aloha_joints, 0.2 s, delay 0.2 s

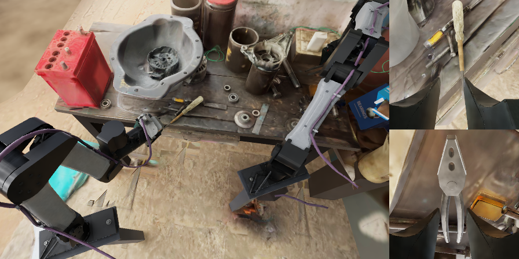R joints -51 142 138 -77 6 39, 324 -685 74, 3 -18 -98, -100 -3 -2, 34. L joints -47 106 22 72 16 25, 266 7 56, 47 -86 -19, -85 -38 -37, 29. Camera -115 0 702, 44 -14 -89, -29 -96 0
[-0.812, 1.847, 0.383, 1.260, 0.286, 0.439, 0.34, -0.888, 2.483, 2.410, -1.338, 0.102, 0.672, 0.39]

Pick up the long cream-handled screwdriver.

[-0.814, 1.846, 0.382, 1.262, 0.286, 0.439, 0.35, -0.889, 2.473, 2.393, -1.338, 0.102, 0.672, 0.00]
